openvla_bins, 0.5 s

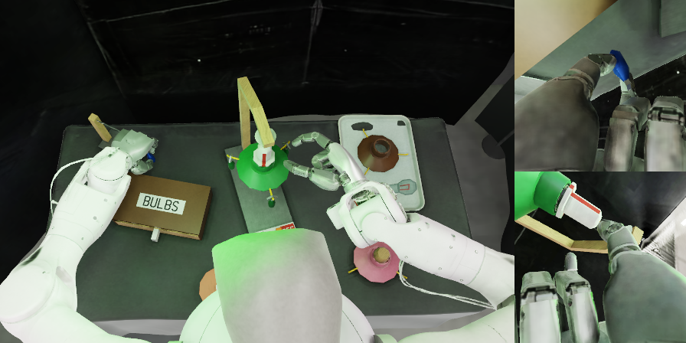R 78 -34 913, -91 -13 39, -35 76 -55, 45, tips -52 -67 200, -49 -122 200, -26 -78 97, -6 -80 91, 13 -86 81. L -298 -42 1194, 3 21 98, 5 -98 20, 14, tips -42 85 192, -43 108 193, -25 79 97, -4 81 92, 15 86 82. Camera 1169, 0 -40 -92

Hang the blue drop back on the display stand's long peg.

128 128 128 128 128 128 129 128 128 128 128 128 128 128 128 128 128 128 128 128 128 128 122 111 124 144 92 174 0 128 128 128 128 128 128 128 128 128 128 128 128 128 128 128
